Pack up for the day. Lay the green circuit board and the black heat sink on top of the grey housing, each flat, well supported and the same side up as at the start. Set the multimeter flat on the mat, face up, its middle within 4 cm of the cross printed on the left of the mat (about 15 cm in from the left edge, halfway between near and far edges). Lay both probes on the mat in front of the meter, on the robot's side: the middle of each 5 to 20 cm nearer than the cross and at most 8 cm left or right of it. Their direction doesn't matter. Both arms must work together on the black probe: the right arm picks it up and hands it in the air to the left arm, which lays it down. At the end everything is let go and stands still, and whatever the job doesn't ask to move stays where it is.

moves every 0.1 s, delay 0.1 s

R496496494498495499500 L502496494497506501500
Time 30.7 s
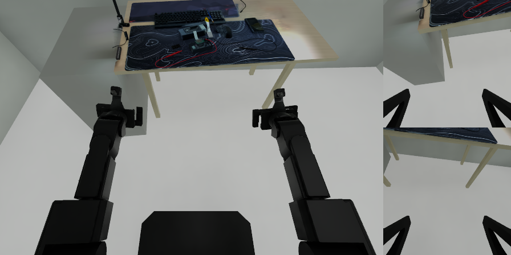C560 R572632346508557582599484502099e581604229 L436629346491553584599515501099e430604228

R490493489495489498500 L505492487494511502500
R487484480494481497500 L503479479493518504500
R485482472491475495500 L506476471490525505500
R484480468491473494500 L506473468490527507500
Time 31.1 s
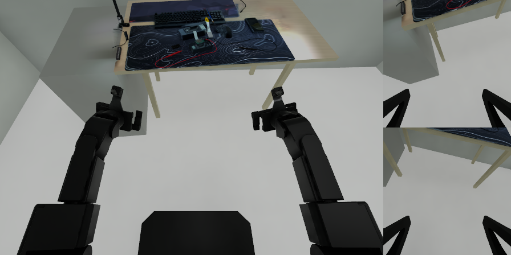C560 R566627338487567573593483533099e590601228 L440625336513567573593516468099e418600226

R481477470492473494500 L507472469490527506500
R480478470491473494500 L510474468489527506500
R479479470491472495500 L510475469489527507500
R481476474492472494500 L510474471490528506500
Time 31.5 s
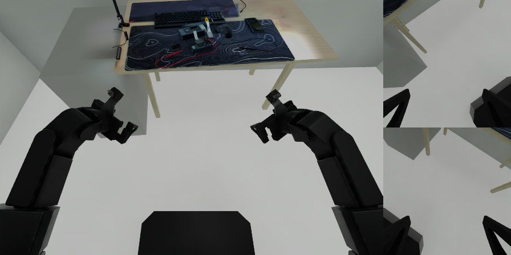C560 R558622325468578554575486565099e603594229 L444619323531580551576511436099e403591227

R482473476492472494500 L509472474490528506500
R481475476492472494500 L507477475490525506500
R482478474492473494500 L507480477491523505500
R484481476492475495500 L506486482494517503500e471463521
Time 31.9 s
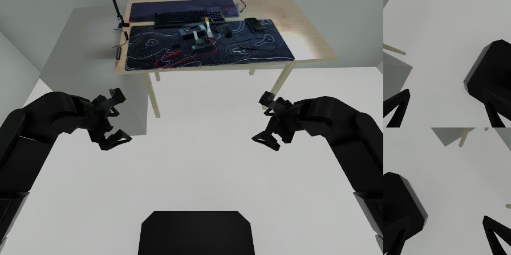C560 R550612314457586527543493590099e613585238 L448610312541588523546502411099e391580234

R486483479493478495500e524465534 L503490489496511503500e474464518
R490488486496484496500e522466530 L498494490497507504500
R497491489498487495500 L502496497500503501500
R495496492497493499500 L504498497e494490504
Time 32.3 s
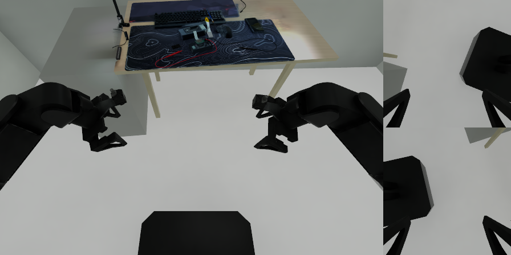C560 R546607307457590510520499598099e620576248 L448608309540590517538500407099e384571239

R496499497e503493505 L503498498e494490504
R498500498e503495502 L498497498
R502499499 L500497499
R502499499 L501497499
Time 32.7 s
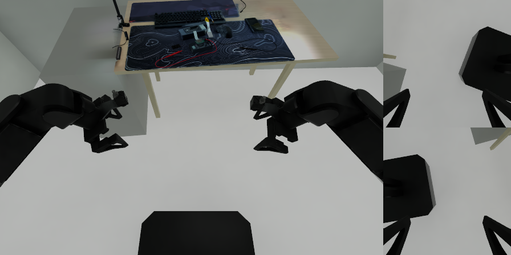C560 R545607307457590508517500598099e620574250 L449608309540590516536500407099e383570240

L501498500
hold
hold
B505500500
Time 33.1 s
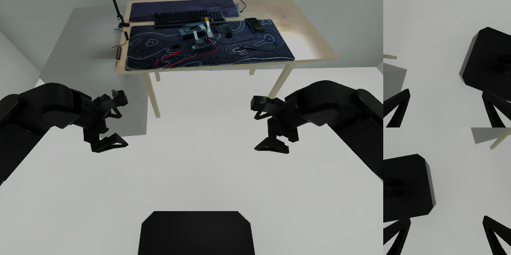C560 R545607307457590508517500599099e621573251 L449607309541590516536500407099e383569240

B510500500
B515499500
B519499500
B520499500
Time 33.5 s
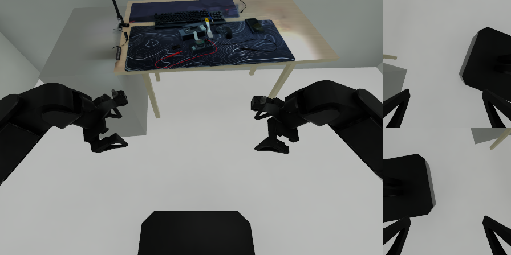C560 R545607308457590507517500599099e621573252 L449607310541590516536500407099e383569241

B521499500
B520499500
B520499500
B520499500
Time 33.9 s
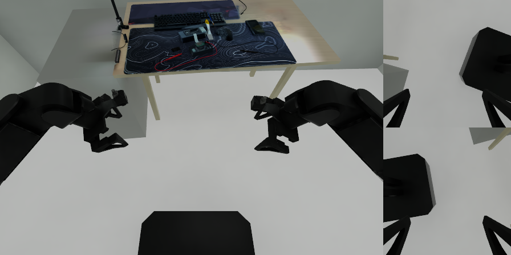C559 R549608309457590508518500598099e624574252 L453608313541590516535500406099e386570245

B520499500
B520499500
B521499500
B521498500
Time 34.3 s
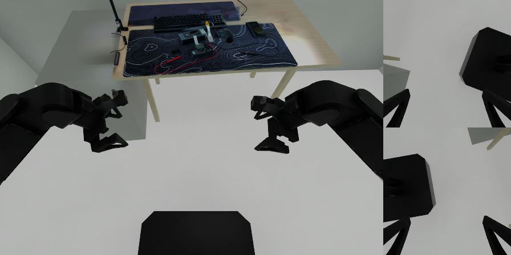C560 R549608311457590507516500599099e625574256 L453608313540590516537500407099e388570244

B521498500
B520498500
B520498500
B520499500
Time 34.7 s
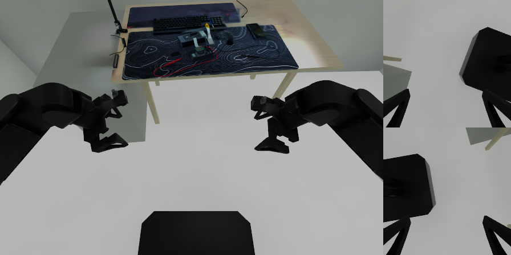C559 R546605310457590508517500598099e622571254 L450606313541590516536500407099e384567245

B520499500
B520499500
B520499500
B520499500
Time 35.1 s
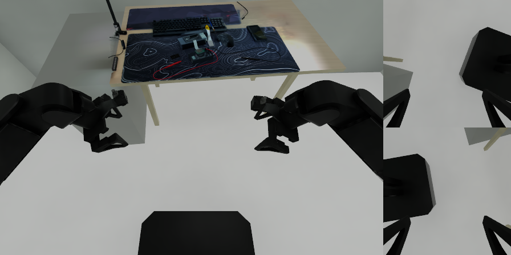C560 R546606305457590507517500599099e622573249 L450607307541590516537500407099e384568238

B520499500
B520498500
B520498500
B521498500
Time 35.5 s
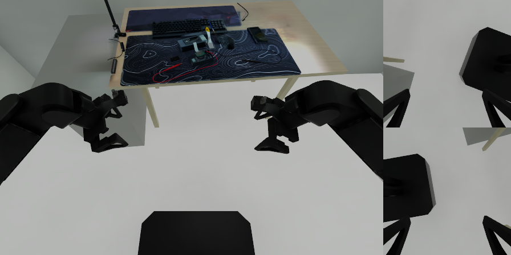C559 R547610310457590507517500599099e623577254 L451611312541590516536500407099e385572244

B521499500
B521499500
B520499500
B520499500
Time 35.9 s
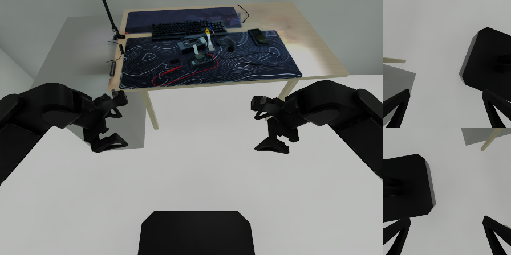C559 R547611311457590507517500599099e623577254 L451612313541590516536500407099e385573244

B520499500
B520498500
B520498500
B520498500
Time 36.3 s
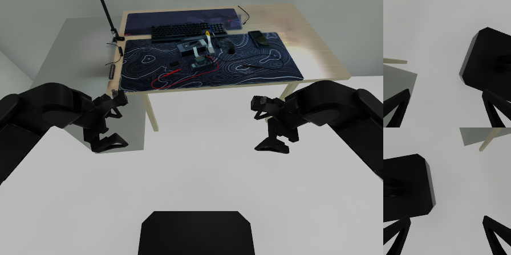C560 R547602310457590507517500599099e622569254 L451603312541590516537500407099e385565243

B520499500
B520499500
B520499500
B521499500
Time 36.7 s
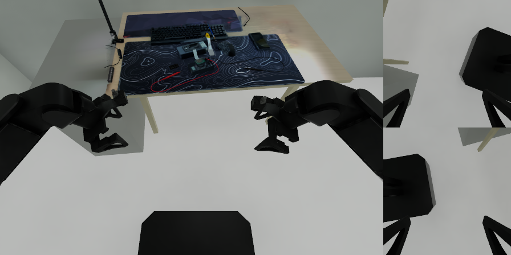C559 R547607310457590508517500598099e622573254 L451608313541590516536500407099e384569245

B521499500
B521498500
B520498500
B520498500
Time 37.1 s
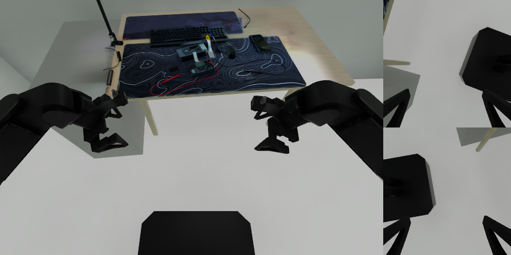C559 R544606310457590508519500598099e619572253 L448606314541590515535500406099e381568247

B520499500
B520499500
B520499500
B520499500
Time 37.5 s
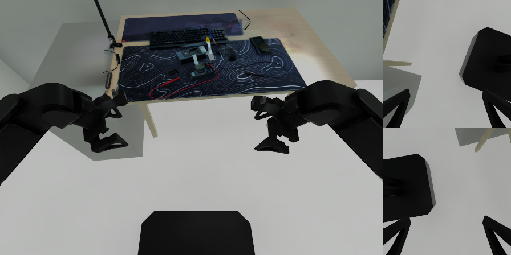C559 R544609311457590507516500599099e620576256 L448610313541590516537500407099e382572244

B520499500
B520499500
B520498500
B521498500
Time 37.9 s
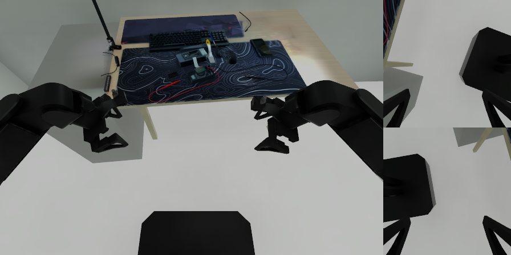C559 R543603310457590508517500599099e619569254 L447604312541590516536500407099e381565244

B521498500
B521498500
B520499500
B520499500
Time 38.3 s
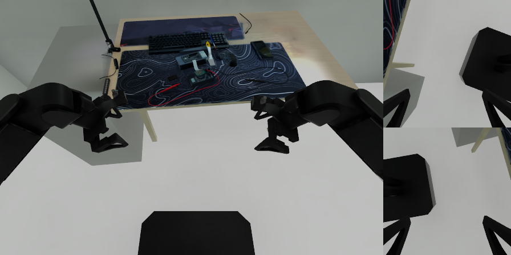C560 R549604311457590508517500599099e624570255 L453604314541590516536500407099e386566245

B520499500
B520499500
B520499500
B520499500
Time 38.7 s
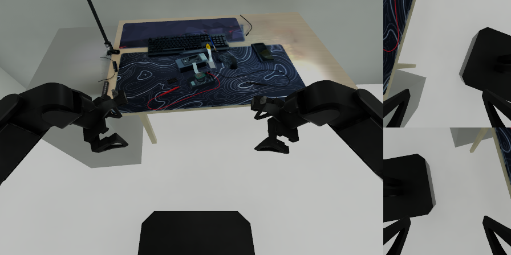C559 R547608311457590507517500599099e623574255 L451608313541590516537500407099e385570245

B520498500
B520498500
B520498500
B521498500
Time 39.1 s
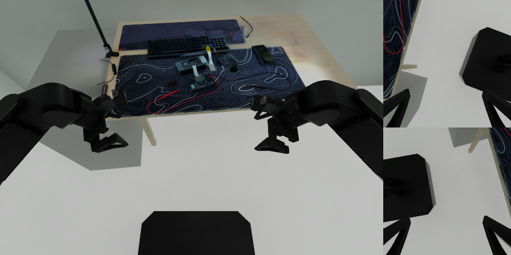C559 R545607311457590507517500599099e621574255 L449608313541590516536500407099e383570244

B521499500
B521499500
B520499500
B520499500
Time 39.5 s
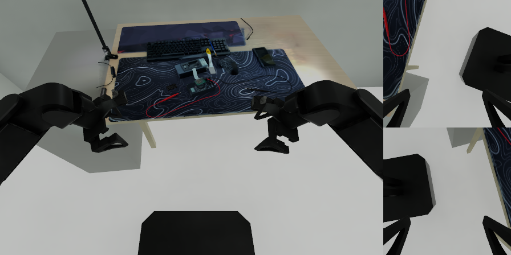C560 R545609309457590508517500598099e620575252 L448609311541590516536500407099e382571243

B520499500
B520499500
B520498500
B520498500
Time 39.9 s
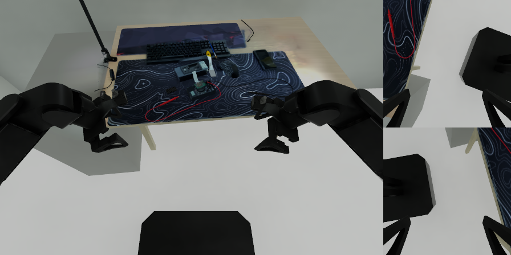C560 R547607309457590508517500598099e622574252 L451608312541590516536500407099e384570244

B520498500
B520498500
B520499500
B521499500
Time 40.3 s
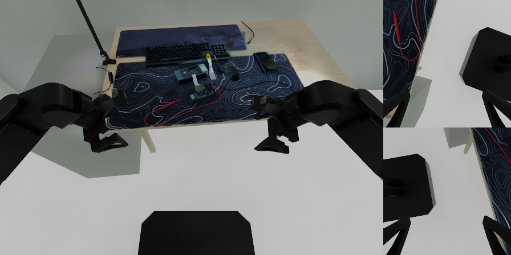C560 R545609309457590508518500598099e621576252 L449610312541590516536500407099e383572244

B521499500
B521499500
B520499500
B520499500
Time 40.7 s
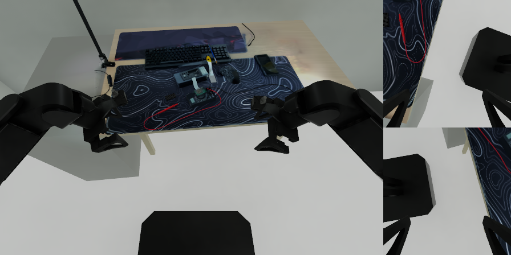C559 R546608310457590508517500598099e621574254 L450609313541590516536500407099e384570244

B520498500
B520498500
B520498500
B520499500
